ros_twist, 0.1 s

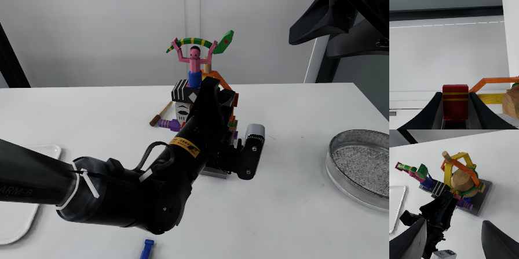R 295 -164 352, 62 42 -66, 18 -90 -40, 50. L 371 -73 214, 88 -48 4, 6 2 -100, 24. Camera -2 -21 470, 76 1 -65, 0 -100 -1

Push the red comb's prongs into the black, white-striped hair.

right_twist: {linear: {x: 0.000, y: 0.000, z: 0.000}, angular: {x: 0.00, y: 0.00, z: 0.00}}
right_gripper: {position: 0.050}
left_twist: {linear: {x: -0.006, y: 0.019, z: -0.008}, angular: {x: 0.02, y: -0.02, z: 0.04}}
left_gripper: {position: 0.040}
